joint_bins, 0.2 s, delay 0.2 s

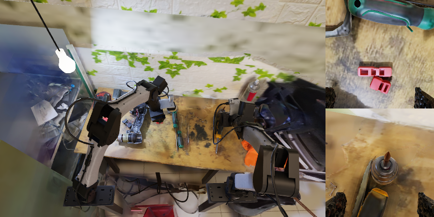R joints -9 78 35 -4 -10 -10, 350 -334 92, 69 7 -72, 9 -100 -1, 69. L joints -36 131 109 -58 10 42, 376 3 58, 3 -24 -97, -98 -19 1, 76. Camera -140 7 938, 53 -2 -84, -2 -100 1

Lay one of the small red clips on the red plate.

128 128 128 128 128 128 190 127 132 124 137 128 127 203
